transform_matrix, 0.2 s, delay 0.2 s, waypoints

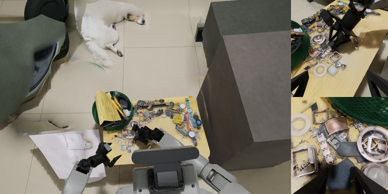R 484 87 17, 30 57 -76, 88 -47 0, 40. L 361 220 163, 48 -70 -52, -83 -56 0, 89. Camera 6 55 1504, 45 -2 -89, -8 -100 -1
right matrix: 0.356 0.885 0.301 0.484 0.676 -0.466 0.571 0.087 0.646 0.000 -0.764 0.017; gripper: 0.040
left matrix: 0.295 -0.825 0.482 0.361 -0.433 -0.565 -0.702 0.220 0.852 -0.001 -0.524 0.163; gripper: 0.089

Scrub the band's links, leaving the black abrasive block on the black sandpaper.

right matrix: 0.357 0.885 0.300 0.484 0.677 -0.466 0.569 0.082 0.643 0.000 -0.766 0.036; gripper: 0.045
left matrix: 0.297 -0.826 0.479 0.361 -0.440 -0.564 -0.699 0.219 0.848 -0.003 -0.530 0.163; gripper: 0.090
